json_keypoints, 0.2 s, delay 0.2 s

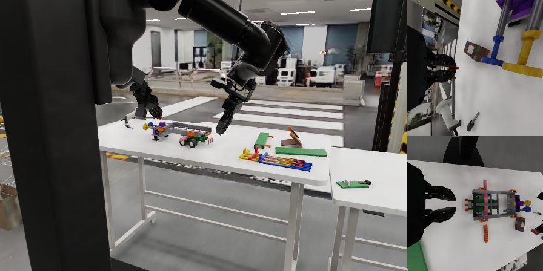R 447 -219 85, 5 41 -91, 99 -13 0, 19. L 668 233 75, 71 4 -70, -12 99 -7, 8. Camera -728 -628 412, 89 37 -27, 39 -92 0
{"right": {"points": [440.2, -267.8, 194.3, 427.0, -216.2, 85.0, 466.1, -221.4, 85.0]}, "left": {"points": [583.1, 228.6, 159.1, 666.5, 247.1, 73.7, 670.0, 219.3, 75.7]}}

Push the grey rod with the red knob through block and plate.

{"right": {"points": [440.1, -267.6, 194.3, 426.8, -216.1, 84.9, 466.2, -221.4, 84.8]}, "left": {"points": [582.8, 227.5, 160.0, 666.8, 241.3, 74.8, 669.2, 221.5, 76.3]}}
